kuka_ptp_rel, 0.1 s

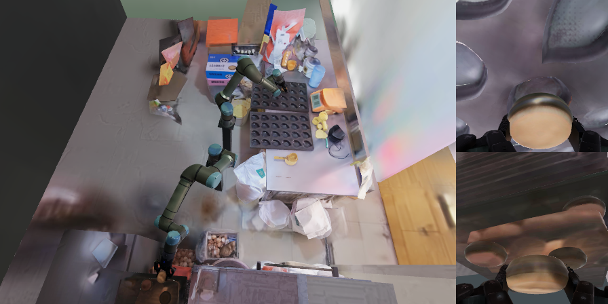R joints -14 -43 58 -155 -87 -2, -81 -1191 264, -12 -75 -65, 99 -16 0, 59. L joints 126 -57 104 -167 -93 6, 513 744 60, 43 26 -87, -50 86 1, 61. Camera 302 -1030 1828, -10 45 -89, 97 23 0

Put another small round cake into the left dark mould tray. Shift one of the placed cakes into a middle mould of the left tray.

R: PTP_REL {A1 -0.30, A2 -4.37, A3 6.42, A4 -2.04, A5 1.17, A6 -0.81}
R: GRIP(30.2)
L: PTP_REL {A1 0.05, A2 0.27, A3 0.05, A4 -0.31, A5 -0.02, A6 0.04}
L: GRIP(30.1)
